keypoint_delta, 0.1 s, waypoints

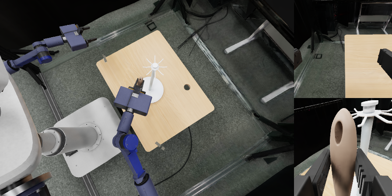R -33 631 218, 26 25 93, 94 13 -30, 22. L -341 746 568, 79 34 51, 54 3 -84, 82. Camera 1027, 0 98 22, 100 0 0

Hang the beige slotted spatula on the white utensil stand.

R501500503523503493481497506 L500500500500501500500501500
